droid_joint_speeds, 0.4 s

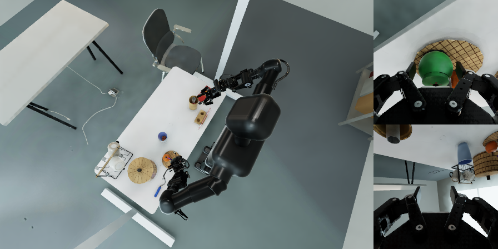R joints 59 -83 -4 119 -98 -7 8, 337 -216 280, 61 61 -51, -66 74 10, 57. L joints -55 45 28 -102 88 4 25, 262 243 29, 37 -21 -91, 50 87 0, 76. Camera 147 261 1297, 16 -25 -95, -85 -53 0

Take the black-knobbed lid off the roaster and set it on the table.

[0.00, 0.00, 0.00, 0.00, 0.00, 0.00, 0.00, 0.35, -0.15, 0.29, 0.03, -0.36, 0.03, -0.09, 0.06, 0.14]
